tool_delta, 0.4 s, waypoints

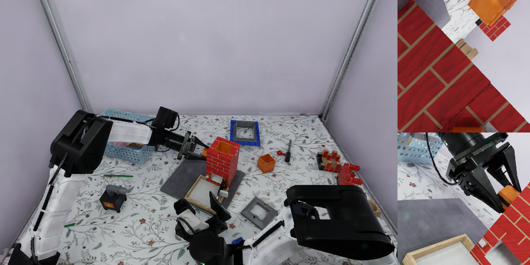R -4 580 376, -20 7 98, 81 -55 21, 93. L 22 574 575, 94 27 -22, 35 -70 62, 39. Camera 678, 0 64 77, 100 1 0

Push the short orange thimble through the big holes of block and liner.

R500500500500500500501 L498503505499501503488
